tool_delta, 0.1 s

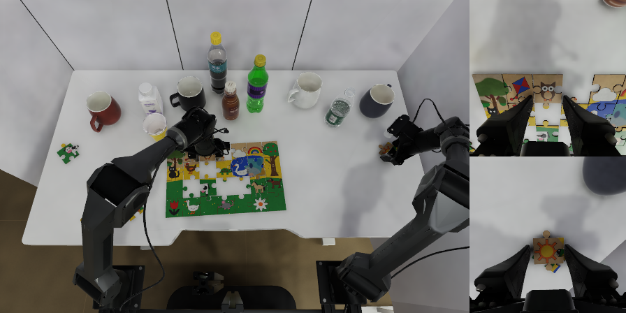R 500 834 379, -18 96 21, 70 -2 71, 61. L -83 834 358, 0 100 1, 100 0 6, 54. Camera 850, 0 92 40, 100 0 0

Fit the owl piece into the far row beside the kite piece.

R500500500500500500488 L500500500500500500511
